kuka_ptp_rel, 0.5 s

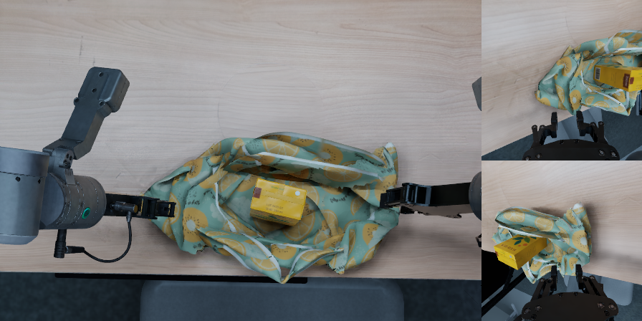R joints -5 53 -20 -117 137 49 -57, 268 -140 111, 3 52 -86, -13 -85 -51, 28. L joints -17 71 48 -124 -124 45 43, 257 175 116, 7 -37 -92, -14 -92 36, 29. Camera 162 56 1071, 16 0 -99, 2 -100 0

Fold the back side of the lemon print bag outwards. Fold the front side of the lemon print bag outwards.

R: PTP_REL {A1 8.86, A2 -5.94, A3 -7.61, A4 4.10, A5 1.94, A6 -1.22, A7 -3.78}
R: GRIP(0.0)
L: PTP_REL {A1 1.28, A2 -5.27, A3 2.56, A4 -4.35, A5 -0.77, A6 -6.06, A7 7.41}
L: GRIP(0.0)
